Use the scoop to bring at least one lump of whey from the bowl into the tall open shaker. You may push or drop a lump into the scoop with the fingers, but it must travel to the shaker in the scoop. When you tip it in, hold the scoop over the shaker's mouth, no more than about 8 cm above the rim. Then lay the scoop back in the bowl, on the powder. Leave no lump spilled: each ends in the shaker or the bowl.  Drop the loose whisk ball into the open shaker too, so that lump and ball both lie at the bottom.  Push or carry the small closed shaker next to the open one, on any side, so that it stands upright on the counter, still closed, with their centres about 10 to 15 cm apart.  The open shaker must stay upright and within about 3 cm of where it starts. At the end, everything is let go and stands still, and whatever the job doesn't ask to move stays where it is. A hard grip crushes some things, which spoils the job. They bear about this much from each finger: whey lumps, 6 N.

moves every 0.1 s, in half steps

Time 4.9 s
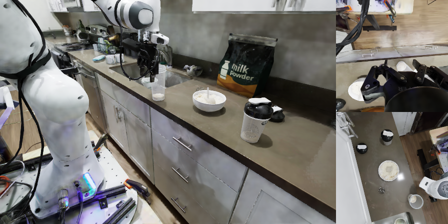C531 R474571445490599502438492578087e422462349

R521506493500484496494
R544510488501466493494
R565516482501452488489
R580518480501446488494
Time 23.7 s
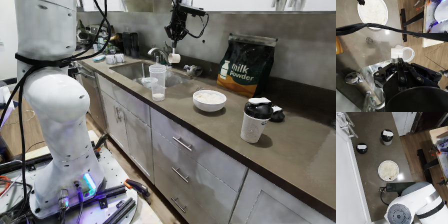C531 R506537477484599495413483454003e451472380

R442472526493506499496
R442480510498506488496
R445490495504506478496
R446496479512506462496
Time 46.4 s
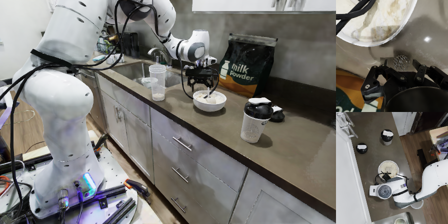C531 R550605483511599509407507536087e465493399

R499500503500496500460
R498500501500496500460
R498500501498498501460
R499500498498498501460
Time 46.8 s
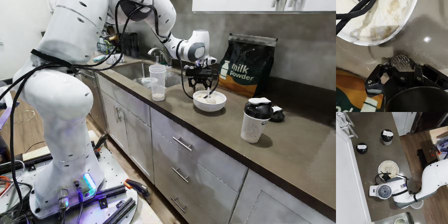C531 R549605484511599509407507535060e466493399

R499500498498498501460
R499500498498498501460
R498500496498498501460
R498500496498498501460
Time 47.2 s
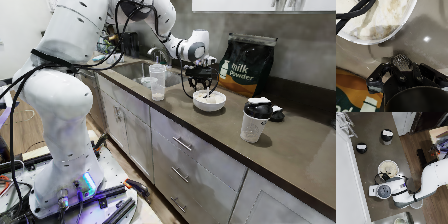C531 R550605484511599509406507535050e466494399

R498500496498498501460
R498500496
R498500496
R498500496
R498500496
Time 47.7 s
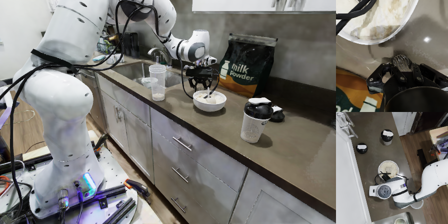C531 R550605484511599509406507534050e466493399

R486456494498508501490
R473412492499514503490
R450378486498530505490
R428356479497544506490
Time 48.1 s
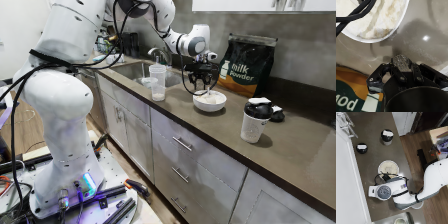C531 R548596485509599510408505540050e464490397

R408356472495554507490
R394366463494558506490
R386382452492560506490
R382394444491562505490
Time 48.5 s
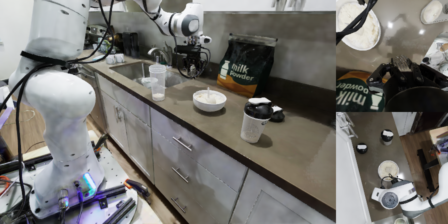C531 R537579485507599508419501558050e456481392

R379402442492562506490
R375408439493562504490
R382422440493558504490
R392434442493552504490
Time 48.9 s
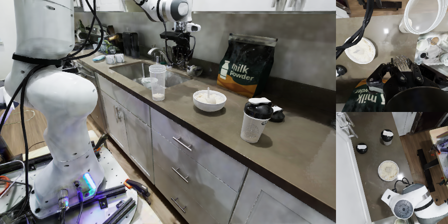C531 R518563482504600504440499580050e447473383

R402448443495548503490
R405460444495546503490
R404468447495544503490
R405472448494542501490
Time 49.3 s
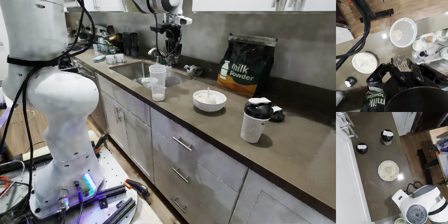C531 R505556479501600503457498590050e442468376

R426480453496532500490
R435494458495528498490
R444504457495524498490
R449512459495522498490
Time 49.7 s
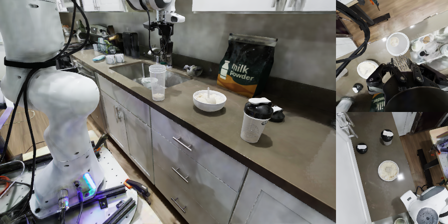C531 R497554476500600502467498594050e439466372

R453512462495518498490
R459510465496516497490
R465508469496514497490
R469506471498514496490
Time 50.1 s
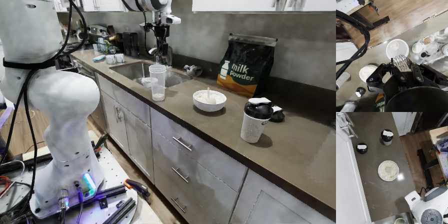C531 R492556475498600500472499596050e438465370

R472506472498514496490
R473506474498514496490
R474506476498512496490
R479504477500510496490
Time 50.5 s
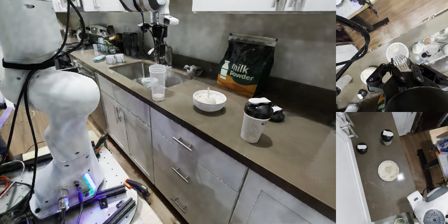C531 R489556474498600500475499597050e437465368

R484504479500510496490
R490502481499508494490
R492502481499508494490
R492502481499508494490
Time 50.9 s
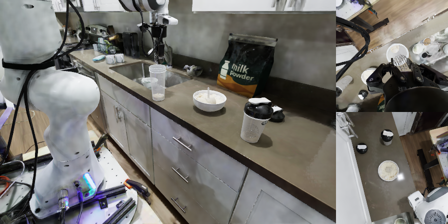C531 R488556473498600500476500597050e437465368

R492504481500506496490
R492504481500506496490
R493504483500506496490
R493502483500506496490
R493502483500506496490
R493502483500506496490
R493502483500506496490
R493502483500506496490
R494502485500506496490
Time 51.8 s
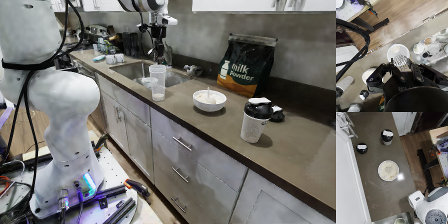C531 R488556472498600499477500597050e437464367

R494500489502504495490
R499500494
hold
R504502498
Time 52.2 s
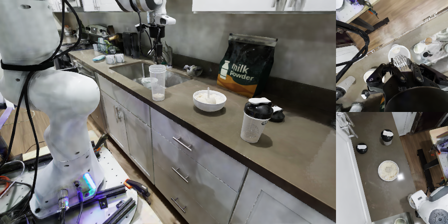C531 R487556471500600500478500598050e436464365

R504504500
R505504502
R504502503
R504502503
R504502503
R505502502
R505502502
R505502502
R503502501
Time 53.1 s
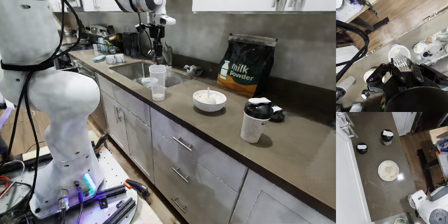C531 R487556471500600500478500598050e436464365

R503502501500500500537
R503502501500500500537
R503502501500500500537
R503502501500500500530
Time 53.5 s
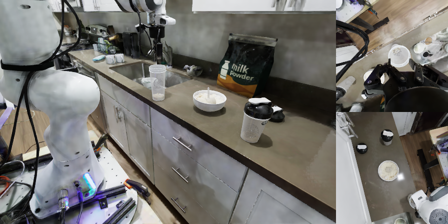C531 R487556471500600500478500598071e436464365

R503502501500500500521
R503502501500500500511
R503502501
R503502501
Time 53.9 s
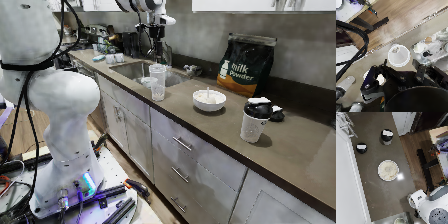C531 R487556471500600500478500598087e436464365

hold
hold
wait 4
R506500472503506505500
R510500443506512508500
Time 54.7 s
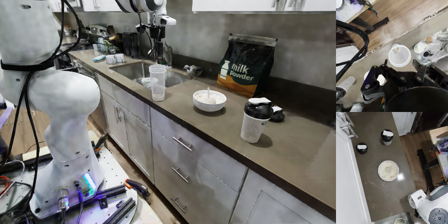C531 R488557470500600500479500598087e436464364

R512498419511518512500
R511494401517524518500
R508490396521528523500
R505490402521526523500
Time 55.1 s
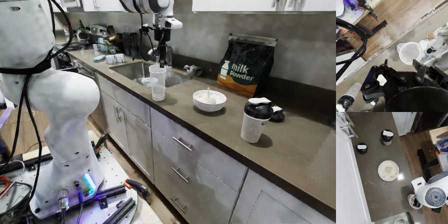C531 R492558457493600505492495599087e435462355

R506494404521526523500
R508500408522526525500
R510502416521524523500
R515504417523524522500
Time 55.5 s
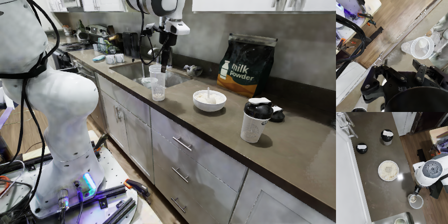C531 R496559444485598514507487599087e433462344

R520504417523524522500
R519502424522524520500
R522502423525524521500
R525502423525526521500
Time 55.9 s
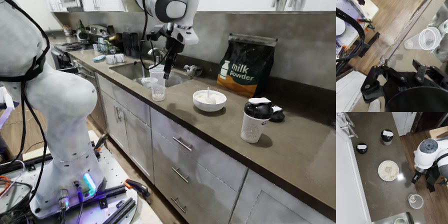C531 R501561431478594524522480596087e432462337

R526502430524524519500
R531504430524524519500
R533506430524526519500
R533504435522524520500
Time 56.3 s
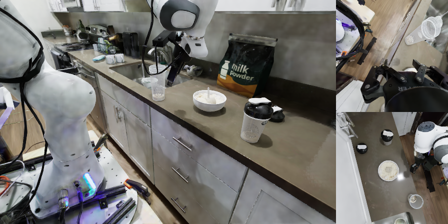C531 R507563420473589536537475589087e431463332

R537506433522526520500
R539506432523526522500
R537504437522524520500
R541506436523522522500
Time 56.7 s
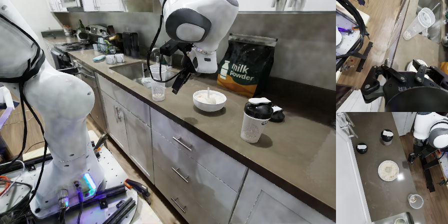C531 R513566409472583548552471580087e432464330

R545508435521524523500
R545510440520522521500
R553510438518522522500
R560508439520522521500
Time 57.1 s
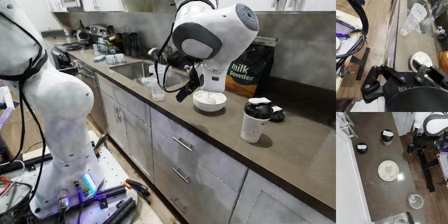C531 R518569400472576558564470571087e434464330

R563506444518522522500
R569508443517522520500
R575512440517522520500
R573512446517520518500
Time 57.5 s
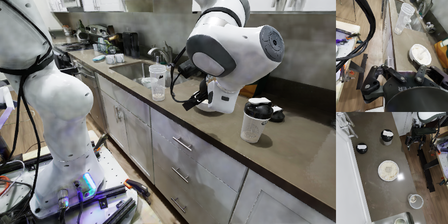C531 R526572389473566570578472556087e442464340

R578518443517522518500
R583522443517522520500
R580522446517520518500
R585528446517520518500
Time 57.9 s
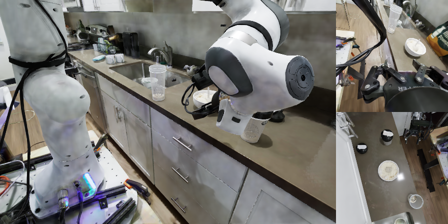C531 R535575381477558578587477543087e455467353

R587530447517522518500
R584528453518520517500
R588530456521520518500
R590530457521520518500
